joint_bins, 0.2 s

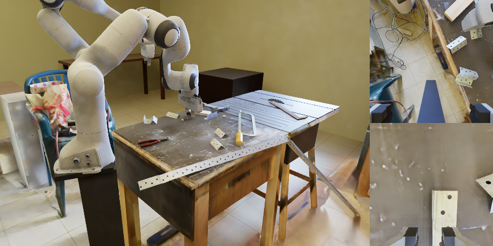R joints 6 46 29 -105 -34 142 -93, 522 70 36, -1 0 -100, -23 97 0, 23. L joints 0 -37 1 -158 0 119 45, 330 282 309, -3 -1 -100, 1 -100 1, 78. Camera 42 -1251 521, 30 88 -36, 95 -32 0

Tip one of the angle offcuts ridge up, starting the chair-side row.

128 128 128 128 128 128 128 70 128 128 128 128 128 128 128 255
